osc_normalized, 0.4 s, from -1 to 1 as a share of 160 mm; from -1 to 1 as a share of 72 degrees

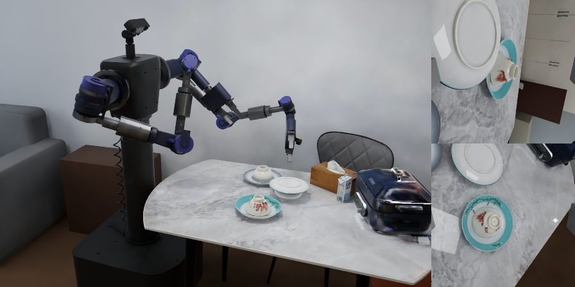R 465 -15 391, 68 9 -73, 65 -54 53, 90. L 686 209 174, 19 -88 -44, 10 -43 90, 90. Camera 983 -1675 907, -32 88 -34, 94 34 0

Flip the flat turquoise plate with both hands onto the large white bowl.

done
